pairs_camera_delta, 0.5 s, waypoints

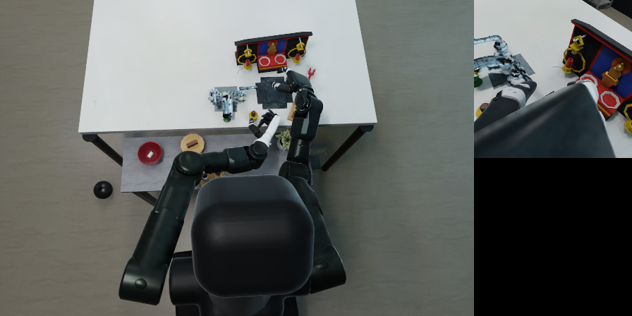R 140 -296 1175, -69 -36 63, 54 -83 12, 38, tips -30 55 207, -23 108 201, -28 70 135, -50 80 129, -71 91 124. L 79 -154 1220, -27 -58 77, 96 -21 18, 35, tips 11 55 214, 6 110 210, 19 64 148, 41 72 143, 64 83 142. Camera 1188, 0 -30 -95

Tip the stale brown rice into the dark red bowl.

R: rotation rx=+0.0 ry=-0.1 rz=+0.0 grip=+6 thumb thumb_x=+0 thumb_y=+0 thumb_z=+0 index index_x=+0 index_y=-1 index_z=+0 | L: position x=-2 y=-3 z=+7 rotation rx=-0.4 ry=+0.2 rz=+0.0 grip=+3 thumb thumb_x=+0 thumb_y=+0 thumb_z=+0 index index_x=+0 index_y=-1 index_z=+0
